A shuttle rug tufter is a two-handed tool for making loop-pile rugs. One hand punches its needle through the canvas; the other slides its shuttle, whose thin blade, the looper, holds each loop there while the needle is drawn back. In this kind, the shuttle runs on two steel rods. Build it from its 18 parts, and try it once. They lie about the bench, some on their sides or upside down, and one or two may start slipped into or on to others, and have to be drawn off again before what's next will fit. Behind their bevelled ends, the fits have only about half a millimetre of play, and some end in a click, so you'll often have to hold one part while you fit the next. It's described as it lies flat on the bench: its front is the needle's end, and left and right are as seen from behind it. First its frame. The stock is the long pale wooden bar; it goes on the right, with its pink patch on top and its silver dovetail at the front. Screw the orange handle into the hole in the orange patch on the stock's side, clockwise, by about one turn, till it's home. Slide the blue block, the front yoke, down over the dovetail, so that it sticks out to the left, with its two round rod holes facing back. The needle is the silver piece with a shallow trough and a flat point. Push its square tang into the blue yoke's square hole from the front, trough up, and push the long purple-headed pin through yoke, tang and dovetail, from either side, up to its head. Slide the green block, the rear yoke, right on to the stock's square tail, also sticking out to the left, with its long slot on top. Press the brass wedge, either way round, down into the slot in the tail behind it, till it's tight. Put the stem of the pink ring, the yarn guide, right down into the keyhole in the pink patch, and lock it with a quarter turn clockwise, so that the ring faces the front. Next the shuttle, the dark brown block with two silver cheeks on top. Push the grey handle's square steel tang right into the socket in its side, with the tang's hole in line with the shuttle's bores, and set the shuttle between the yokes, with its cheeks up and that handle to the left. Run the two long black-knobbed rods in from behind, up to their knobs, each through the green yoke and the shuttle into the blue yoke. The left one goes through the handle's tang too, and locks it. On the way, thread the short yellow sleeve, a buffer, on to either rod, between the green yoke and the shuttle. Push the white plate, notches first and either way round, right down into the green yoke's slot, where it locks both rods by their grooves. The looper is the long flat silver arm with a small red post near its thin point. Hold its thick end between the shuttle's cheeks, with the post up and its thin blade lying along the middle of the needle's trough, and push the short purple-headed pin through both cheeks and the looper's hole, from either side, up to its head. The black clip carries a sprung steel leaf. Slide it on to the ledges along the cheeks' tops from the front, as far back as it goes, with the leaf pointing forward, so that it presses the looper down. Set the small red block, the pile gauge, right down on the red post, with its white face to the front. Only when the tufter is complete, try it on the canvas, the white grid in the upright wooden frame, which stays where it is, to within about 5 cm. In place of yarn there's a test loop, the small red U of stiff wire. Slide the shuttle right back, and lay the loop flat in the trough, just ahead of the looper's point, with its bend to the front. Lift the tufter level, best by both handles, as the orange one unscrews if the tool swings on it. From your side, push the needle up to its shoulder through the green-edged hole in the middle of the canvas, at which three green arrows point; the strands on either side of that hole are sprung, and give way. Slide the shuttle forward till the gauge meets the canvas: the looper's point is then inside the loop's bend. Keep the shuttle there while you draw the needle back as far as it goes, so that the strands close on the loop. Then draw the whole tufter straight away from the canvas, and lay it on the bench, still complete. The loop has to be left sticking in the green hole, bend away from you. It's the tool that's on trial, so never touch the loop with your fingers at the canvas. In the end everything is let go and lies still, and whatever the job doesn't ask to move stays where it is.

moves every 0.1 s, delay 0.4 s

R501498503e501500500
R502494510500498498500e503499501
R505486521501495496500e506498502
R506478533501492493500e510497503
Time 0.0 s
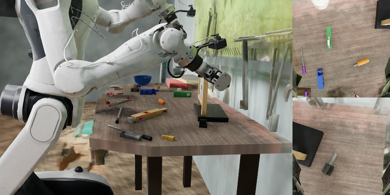C513 R570544467577559522526501403121e450534433 L554509586556583495495497400120e456482629

R507470545501490491500e514496505
R505464556501487490500e517494506
R503457565502484488500e521493507
R498451572502483486500e522491507
R491447578501481484500e524489508
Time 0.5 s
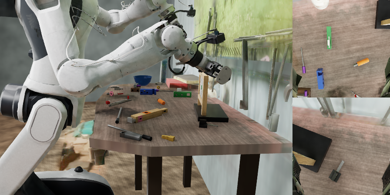C513 R572537476580554528533500405121e453533434 L554509586556583495495497400120e456482629

R482444585501479483500e527487508
R473443588501477483500e528484509
R462444591501475482500e530481509
R450446590501474481500e530479509
R438453588499473482500e530476510
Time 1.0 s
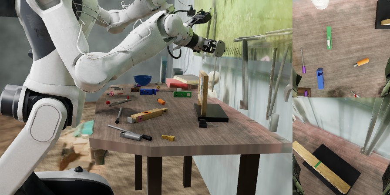C513 R571515510578534552558492419121e464528437 L554509586556583495495497400120e456482629

R427461584498472482500e530473510
R418470578497471482500e530470510
R411484569496470483500e528467509
R407497558494470484500e527465509
R406513546492471485500e525462508
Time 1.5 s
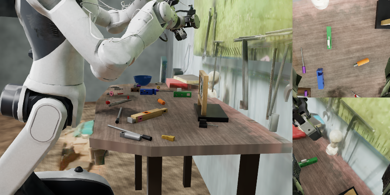C513 R547489555555512583582471450121e477519441 L554509586556583495495497400120e456482629

R408525534491471486500e523460508
R500500500500500500500 L501500498
R500500500500500500500 L503499495
R475504512498491497500 L504499490
R486501507499495499500 L502499494
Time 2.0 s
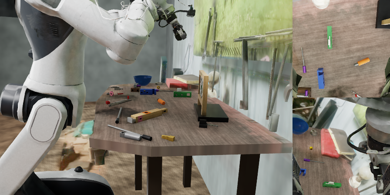C513 R512484581519508598585448488122e488506445 L553509587555583495496497400120e456482629

R496499502 L500500496
R495499502e504492498 L500500496
R495499502e504492498 L500500496
R495500502 L500501496
R495500502 L500501496
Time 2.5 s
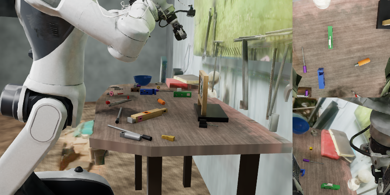C513 R512484581517509598584447490122e489504445 L554509587556583496496497400120e456482629

R495499502 L500501496
R496506499498498500500e501497497 L500501496
R497524488491497501500e503491486 L500501496
R499549470481496503500e503483471 L500500496
R504568448472496505500e501475457 L500499498
R509572427468497507500e497467448
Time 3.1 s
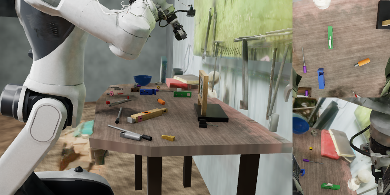C513 R512484581517509598584447490122e490502443 L554508587556583496496497400120e456482629

R508568408467499509500e490462442
R503560394468500511500e482461440
R495546389471500513500e473462441
R488531393476501514500e467466447
R482517406482501514500e464472454
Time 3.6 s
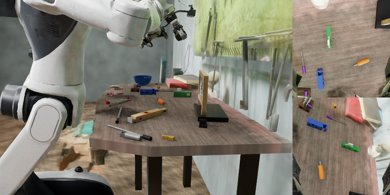C513 R512513557507549587589458517122e490491426 L554509586556583495495497400120e456482628

R479508425488501513500e466479464
R482502446493501510500e471486474
R488500468496501505500e481492485
R496500487e492497494
R498500497
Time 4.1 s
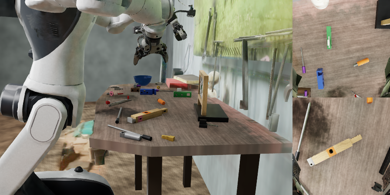C513 R505531507488580558595492530122e477476400 L554509586556583495495497400120e456482628

hold
hold
hold
L500500499e500499500
L501500494501503500500e502498500
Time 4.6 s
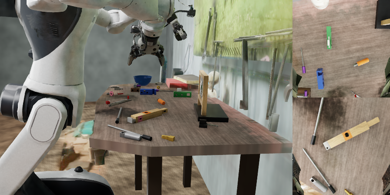C513 R501531495483582554596500529122e470472394 L554509586556583495495497400120e456482628

L501501488503506499500e503495499
L501503481505508498500e505493498
L500504475506511498500e507490498
L499506470507514499500e508488497
L498507467508516499500e509485496
L495510464508518499500e509483496
L492513464509519499500e508480497
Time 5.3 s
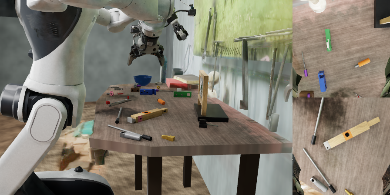C513 R501532495483582554596500529122e470472394 L554509580557582494487502401120e457480628

L488516466509519499500e508478496
L485519468509519500500e508477496
L481523473510520502500e507475495
L478527478510520503500e506473495
L476529485509518504500e504472495
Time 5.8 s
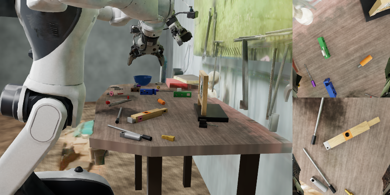C513 R501532495483582554596500529122e470472394 L552514564556582488459515410120e461471627

L472531492509516505500e503472495
L470532500508515506500e501471495
L468532507507513508500e499471496
L468530516507511509500e497471496
L468527521506509509500e496472496
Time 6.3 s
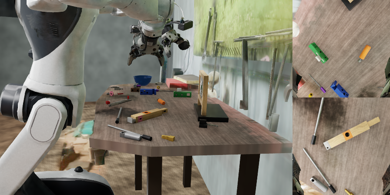C513 R501532495483582554596500529122e470472394 L541526552547586482431524432120e464459625

L469524526505506509500e494472496
L469521528504504509500e493473496
L470517530503502509500e492475496
L471513531503500509500e491477497
L474510531502499508500e491479497
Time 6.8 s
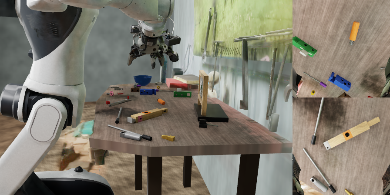C513 R501532495483582554596500529122e470472394 L525541557530594483415518450120e463445623

L477507528501498507500e491481497
L480505526501497506500e491483497
L483503521500497504500e492486498
L486502517500498503500e493489498
L489501513500498503500e495492498
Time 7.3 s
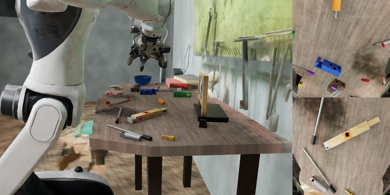C513 R501532495483582554596500529122e470472394 L510548570515598485413506452120e459434621

L494500508e498495498
L497500504e499498499
hold
hold
hold
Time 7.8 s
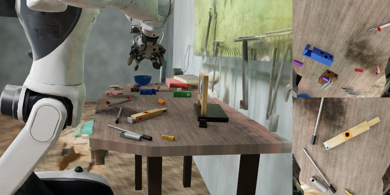C513 R501532495483582554596500529122e470472394 L503549578510598484415500448120e455428621

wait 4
L505508495500502500487
L510517491499504500487
L515524487498505500460
L517528485498505499466
L513522487499504499478
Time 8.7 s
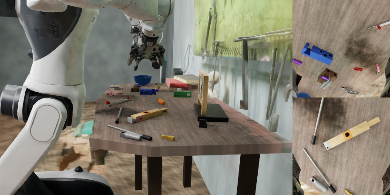C513 R501532495483582554596500529122e470472394 L503550579509598485414500448119e456429620

L512523487499505500467
L516526485498506499471
L515526486498505500482
L513523488498504500495
L513520489498504499500
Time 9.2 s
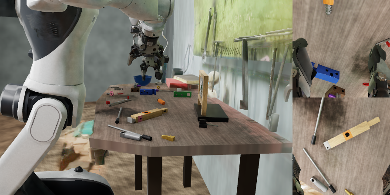C513 R501532495483582554596500529122e470472394 L510560573509598481410500456072e466436615

L509517491499503500500
L507513493499503500500
L506509494
L505508496
L505507496499501500500
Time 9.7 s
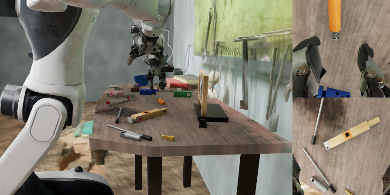C513 R501532495483582554596500529122e470472394 L517571567508597478407500464048e474445609

L504506496
L504506496500501500500
L504506496500501499500
L504505496499501499500
L503504497
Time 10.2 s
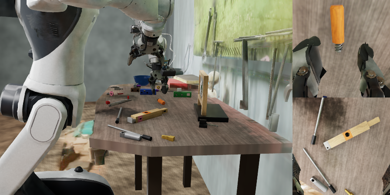C513 R501532495483582554596500529122e470472394 L519576564508597476406499467047e476450606

L502502498
hold
hold
hold
L500506499500500500493
